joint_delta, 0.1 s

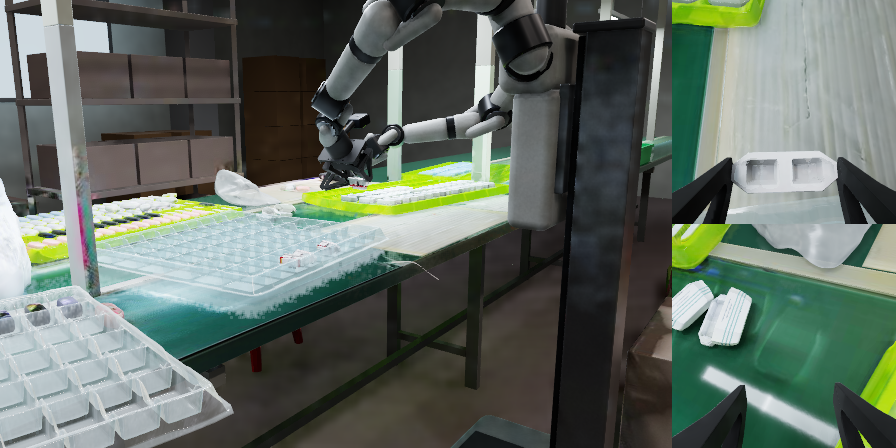R joints -35 21 -39 -76 52 28 0, 625 -44 63, 66 47 -59, 45 -87 -20, 50. L joints -65 77 -83 -105 35 -11 -51, 349 178 135, 0 -70 -72, -100 0 -1, 60. Camera -451 1287 304, 60 -77 -20, -79 -61 -1

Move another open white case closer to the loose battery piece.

R546382532552497418590501 L500500500500500500500459
